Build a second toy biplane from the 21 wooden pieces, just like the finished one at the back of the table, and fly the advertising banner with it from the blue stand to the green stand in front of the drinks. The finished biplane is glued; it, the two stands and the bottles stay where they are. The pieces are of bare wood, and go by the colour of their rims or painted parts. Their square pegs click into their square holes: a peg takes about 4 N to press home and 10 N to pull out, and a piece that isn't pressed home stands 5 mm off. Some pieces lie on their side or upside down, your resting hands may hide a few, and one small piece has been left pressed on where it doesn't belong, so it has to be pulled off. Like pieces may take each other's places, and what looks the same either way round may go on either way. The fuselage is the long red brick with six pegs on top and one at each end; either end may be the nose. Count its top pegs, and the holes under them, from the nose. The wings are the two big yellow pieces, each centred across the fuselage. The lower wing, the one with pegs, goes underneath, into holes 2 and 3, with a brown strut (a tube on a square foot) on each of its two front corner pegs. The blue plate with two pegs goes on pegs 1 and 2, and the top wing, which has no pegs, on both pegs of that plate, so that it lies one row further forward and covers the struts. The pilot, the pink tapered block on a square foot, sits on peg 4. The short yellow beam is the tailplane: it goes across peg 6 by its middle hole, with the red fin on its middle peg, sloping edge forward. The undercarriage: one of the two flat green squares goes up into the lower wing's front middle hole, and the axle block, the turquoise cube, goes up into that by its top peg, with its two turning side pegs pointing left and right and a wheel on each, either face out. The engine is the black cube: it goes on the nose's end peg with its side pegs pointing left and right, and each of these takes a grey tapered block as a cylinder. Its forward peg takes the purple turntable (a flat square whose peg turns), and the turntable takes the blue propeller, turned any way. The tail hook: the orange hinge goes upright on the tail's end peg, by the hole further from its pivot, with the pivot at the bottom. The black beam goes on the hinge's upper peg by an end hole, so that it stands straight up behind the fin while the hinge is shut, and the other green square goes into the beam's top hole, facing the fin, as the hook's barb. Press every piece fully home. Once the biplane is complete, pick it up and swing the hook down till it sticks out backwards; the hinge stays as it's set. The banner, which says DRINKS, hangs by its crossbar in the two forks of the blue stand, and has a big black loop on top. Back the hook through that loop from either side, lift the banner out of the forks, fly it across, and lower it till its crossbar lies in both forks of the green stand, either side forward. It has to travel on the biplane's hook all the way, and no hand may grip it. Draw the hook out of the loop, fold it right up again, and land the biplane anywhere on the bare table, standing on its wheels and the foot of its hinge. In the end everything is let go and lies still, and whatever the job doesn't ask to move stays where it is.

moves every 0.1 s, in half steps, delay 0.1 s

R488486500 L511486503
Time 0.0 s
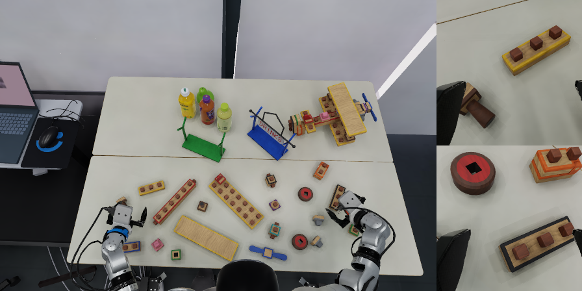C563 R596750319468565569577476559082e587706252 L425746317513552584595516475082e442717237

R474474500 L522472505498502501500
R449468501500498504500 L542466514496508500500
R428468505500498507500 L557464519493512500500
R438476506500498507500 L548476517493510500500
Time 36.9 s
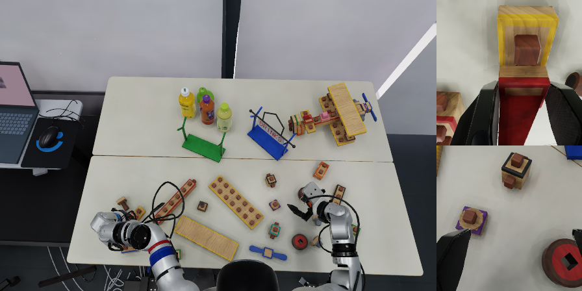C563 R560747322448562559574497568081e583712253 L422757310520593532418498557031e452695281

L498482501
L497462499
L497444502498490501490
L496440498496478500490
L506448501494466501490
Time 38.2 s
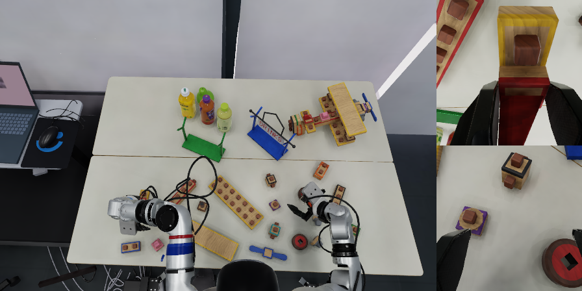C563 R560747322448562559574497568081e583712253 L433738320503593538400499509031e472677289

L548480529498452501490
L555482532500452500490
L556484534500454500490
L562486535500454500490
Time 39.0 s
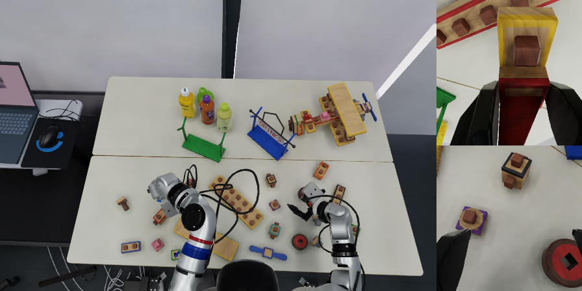C563 R560747322448562559574497568081e583712253 L451736329482593531411498455031e488673288

L564500538502458499490
L546500528502474499490
L544508525503476498490
L535510523503476501490
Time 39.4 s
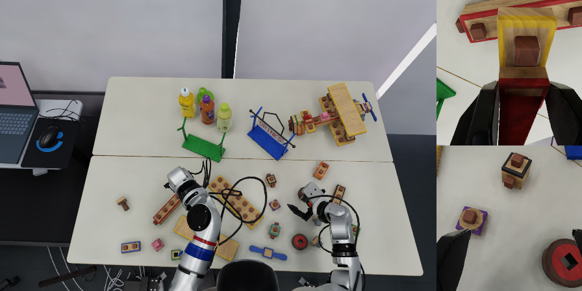C563 R560747322448562559574497568081e583712253 L460738334476594525423497436031e490675288

L539512525503476501490
L528506523503484501490
L520508518503492501490
L514510515503496501490
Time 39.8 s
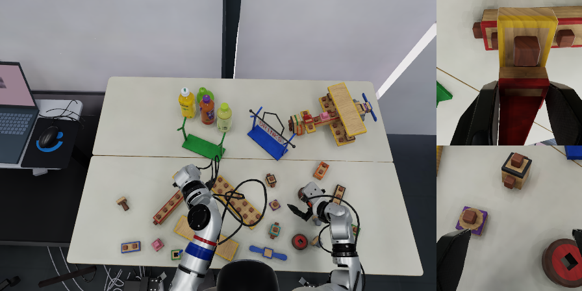C563 R560747322448562559574497568081e583712253 L465741336472594522432497427031e491677288

L510510513
L510506513504498500490
L507506512
L509506511503498501490
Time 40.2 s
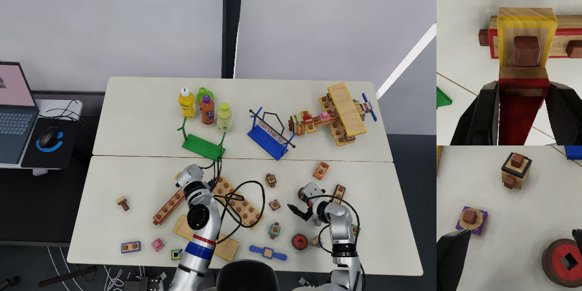C563 R560747322448562559574497568081e583712253 L466744337472594521434497425031e490679289

L510506513
L509500511
L506496510
L503492508
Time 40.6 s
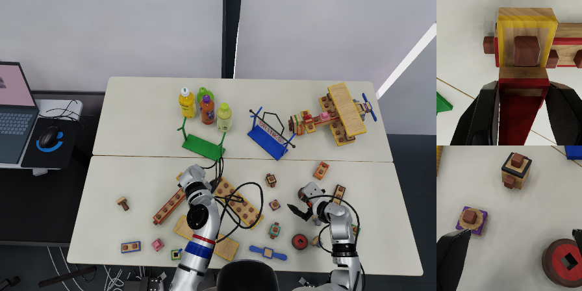C563 R560747322448562559574497568081e583712253 L467746337472594520435497424031e490681289

L503492508
L501492506
L501492506
L500492504
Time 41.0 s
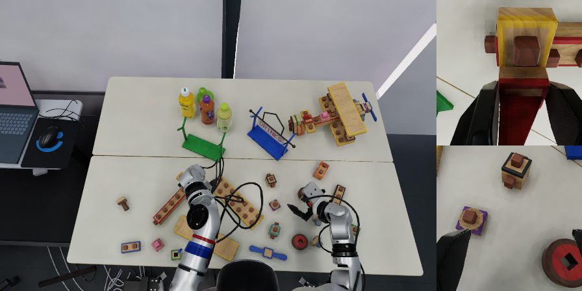C563 R560747322448562559574497568081e583712253 L467746337472594521435497424031e490681289

L500494504
L500494504
L499496503
L499496503
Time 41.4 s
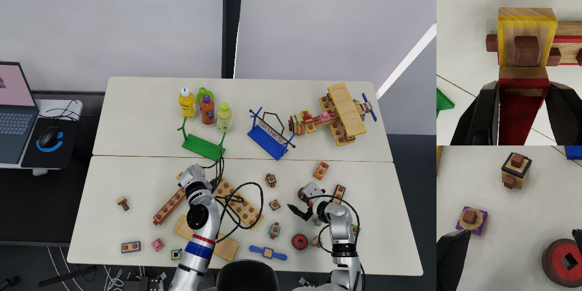C563 R560747322448562559574497568081e583712253 L467746338472594521434497425031e490681289

hold
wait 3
L503502501
L504504502498498501490
L503506501
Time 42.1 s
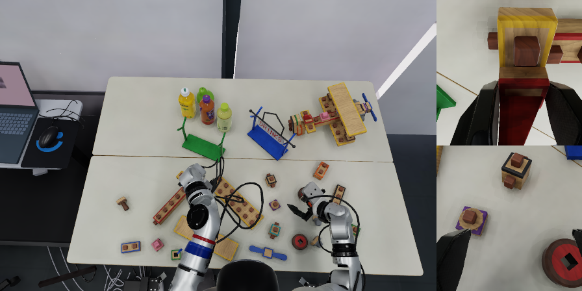C563 R560747322448562559574497568081e583712253 L467745338471593522434497425031e490681289

L504510500
L502510496
L504510495
L502510496
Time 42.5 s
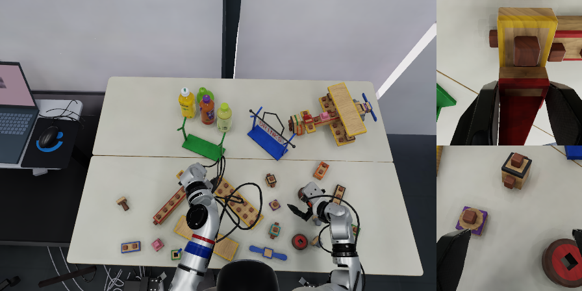C563 R560747322448562559574497568081e583712253 L467745339470593522434497425031e489681289

L502510496
L503508498
L502504499
hold
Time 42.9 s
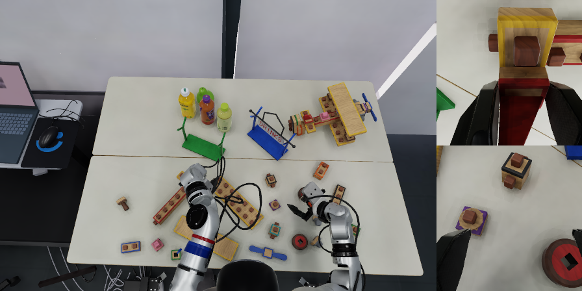C563 R560747322448562559574497568081e583712253 L468746338471593521435497424031e489682289

hold
hold
L502502499
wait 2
L502502499
L502502499
L502504499
hold
L500504500
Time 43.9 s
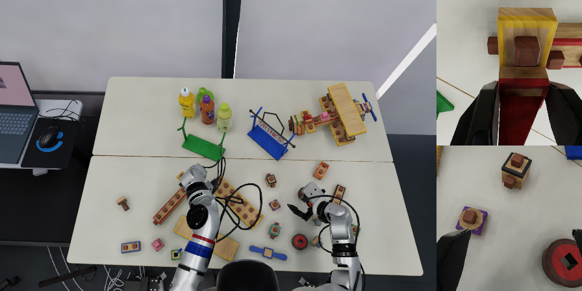C563 R560747322448562559574497568081e583712253 L468747338470593521435496424031e489682289

L500504500
L500504500
L502506499
L500504500
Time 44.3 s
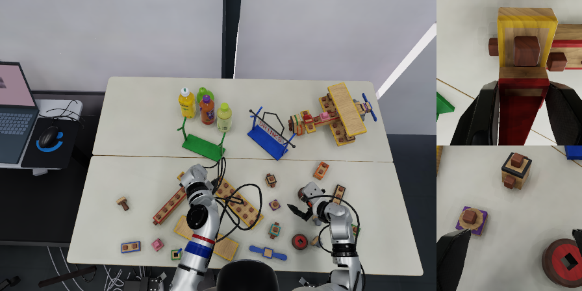C563 R560747322448562559574497568081e583712253 L468747338470593521435496424031e489682289

hold
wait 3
L499506498
L501512497498500501490
L501514494496500500490
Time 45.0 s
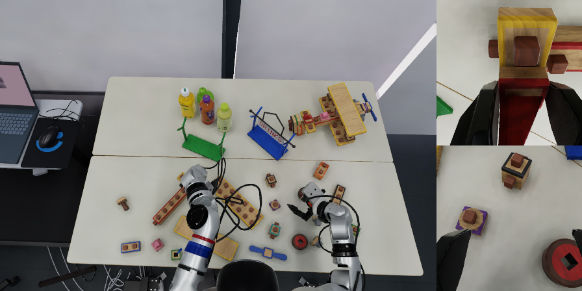C563 R560747322448562559574497568081e583712253 L468748338470593520435496424031e489683289

L503516493
L504518491
L502518492
L502518492
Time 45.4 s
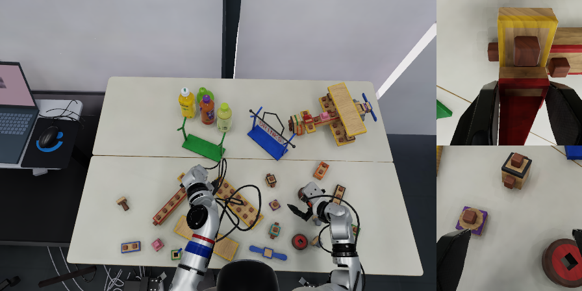C563 R560747322448562559574497568081e583712253 L468749338469593520435495424031e489684289

L500516493
L500516493
L499516491
L499516491
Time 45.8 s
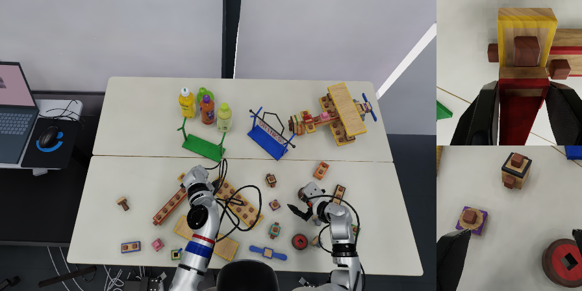C563 R560747322448562559574497568081e583712253 L468749338469593520435494424031e489684289

L499516491
L499516491
L499516491
L499516491
L500510496
L499502498500500500490
L501504497500500500519
L501504497500500500519
L500502500500500500514
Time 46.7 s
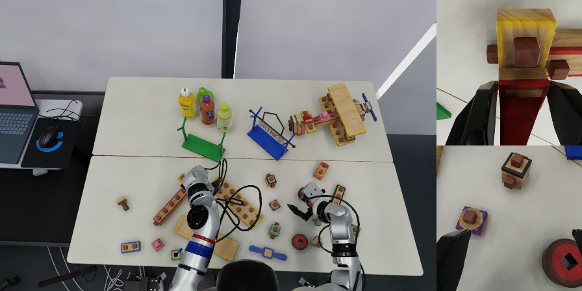C563 R560747322448562559574497568081e583712253 L468750337469593520435494424041e490684289

hold
hold
hold
hold
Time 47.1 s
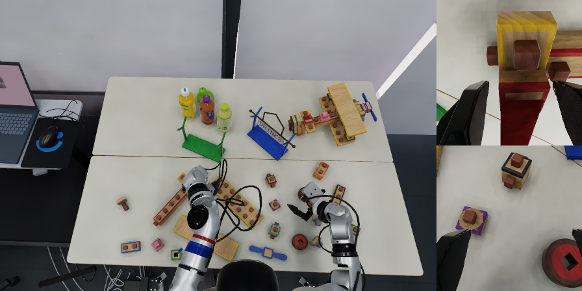C563 R560747322448562559574497568081e583712253 L468750337469593520435495424048e490684289

L502490499
L502480496
L504462495
L510450496
L507430500
L504416502499502503500
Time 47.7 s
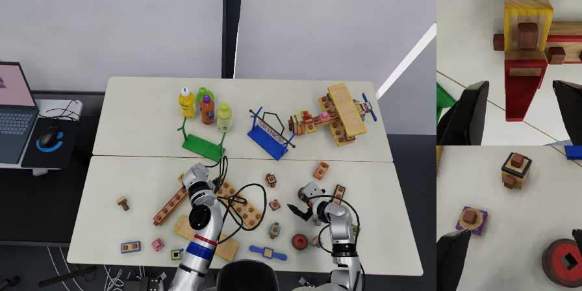C563 R560747322448562559574497568081e583712253 L469744338470593521435496424048e491680289

L487396510500502512505
L473386517503500520505
L462378526507500526500
L460374530512502528500
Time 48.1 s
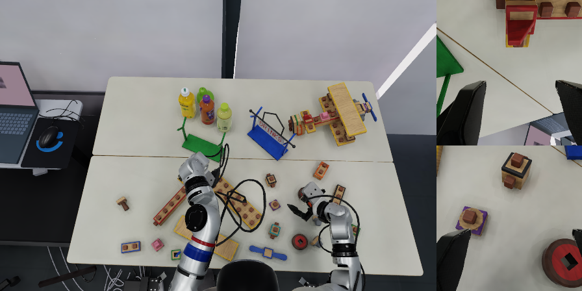C563 R560747322448562559574497568081e583712253 L467725340464591522435493424052e489671287

L462372533520502528500
L465370535525502529500
L467370534530502529500
L469368533536502527500
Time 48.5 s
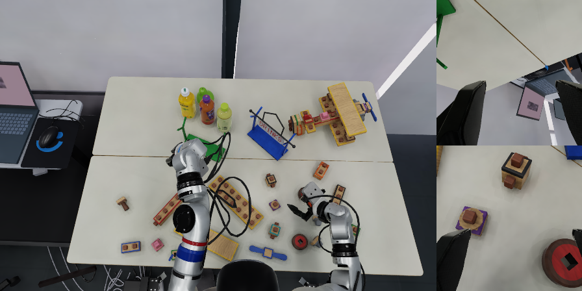C563 R560747322448562559574497568081e583712253 L459703346449580532437491423052e484666287

L510412524529508505500
L548454517522510486500
L562484509515506482500
L560494505512500485500
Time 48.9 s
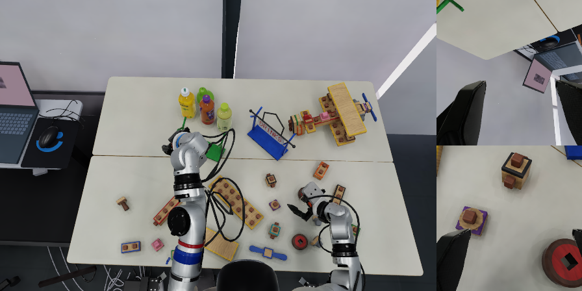C563 R560747322448562559574497568081e583712253 L461688351449572546434501425052e482663286

L536490513518488498500
L520484521525478510500
L516484526533474515500
L516484526537474517500
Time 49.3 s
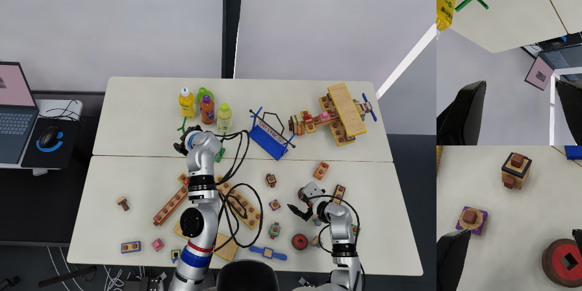C563 R560747322448562559574497568081e583712253 L468687353445567551439510421052e489663284

L505486516535472518500
L493486507532468518500
L493484500535470518500
L492482498538472519500e522530501
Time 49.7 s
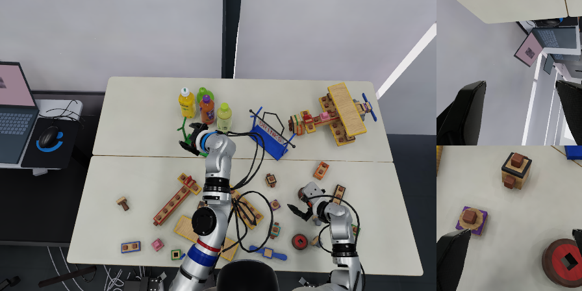C563 R560747322448562559574497568081e583712253 L469686355431551552451520415052e495669285

L492484498539476518500
L488480503544480518500
L493480504545482519500
L495478503546484521500
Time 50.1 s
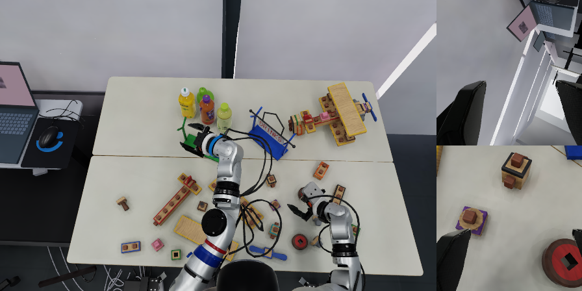C563 R560747322448562559574497568081e583712253 L469686355421534551460534415052e499675285

L497478495547488523500
L499478487550492523500
L489486479548490524500
L484490477546490525500
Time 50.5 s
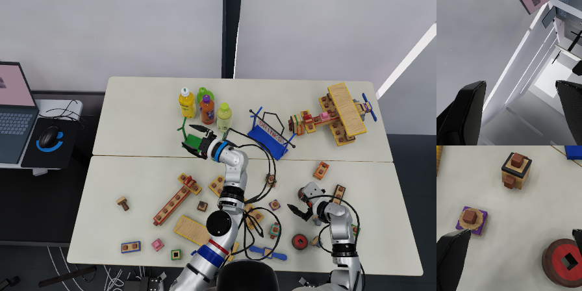C563 R560747322448562559574497568081e583712253 L470686353415512551461550423052e501683285

L492484479546496525500
L498476482546502525500
L504472483547508527500
L502474485546510528500
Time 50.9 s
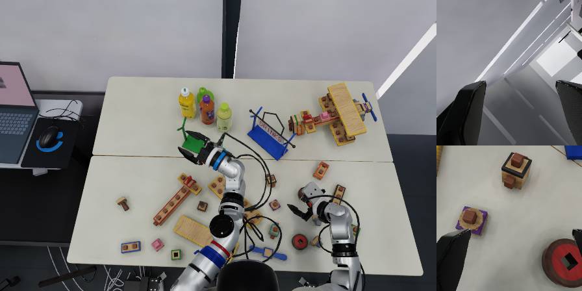C563 R560747322448562559574497568081e583712253 L468687350413493549457561433052e502690284

L506474482544514529500
L506470482542516530500
L497476476536510532500
L492488476529506532500
